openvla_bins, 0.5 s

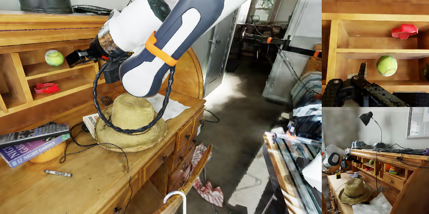R -259 -147 563, -76 16 63, -54 38 -75, 84. Camera 439, 6 -88 -48

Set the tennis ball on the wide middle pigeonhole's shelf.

128 129 128 128 128 128 254
